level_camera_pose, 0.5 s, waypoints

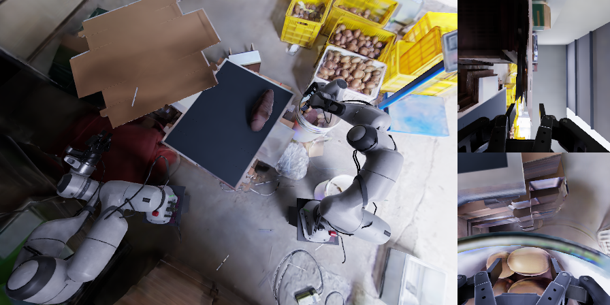R 525 1195 693, -23 96 18, 65 1 76, 75. L -683 843 344, 44 -3 90, 0 -100 -3, 40. Camera 1466, -4 96 27, 100 4 0
R631799423477596518565501576075 L329711336544497590500400497040

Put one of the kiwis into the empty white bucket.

R631802425476595520565500576075 L329711336544498590500400497040
